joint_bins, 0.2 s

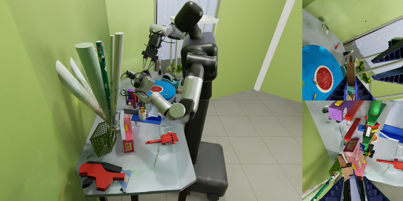R joints -72 -72 42 -131 90 -66 -113, 333 -38 346, 26 47 -84, -93 -10 -35, 29. L joints -13 49 -15 -122 105 42 82, 344 12 315, 31 -93 -17, -38 -29 88, 12. Camera 58 1124 886, 17 -81 -57, -98 -20 0

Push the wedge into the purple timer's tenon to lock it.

158 124 118 149 99 135 151 74 128 128 128 128 128 128 128 0
